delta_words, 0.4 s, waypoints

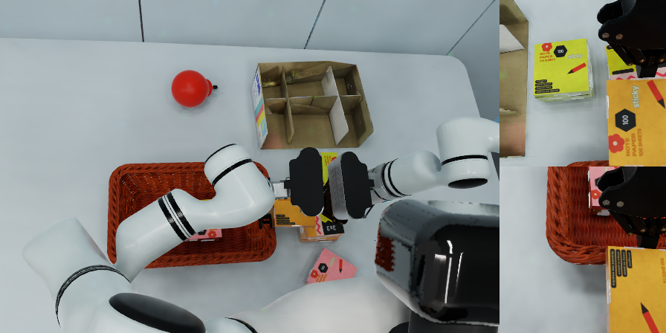R 257 809 284, -32 94 8, -7 -11 99, 0. L 158 810 278, 29 93 22, 7 20 -98, 0. Camera 928, 14 91 40, 99 -15 0

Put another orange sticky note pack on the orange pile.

R right 63 down 37 away 3 tipleft 1 L right 83 down 35 away 3 cw 1 tipright 2
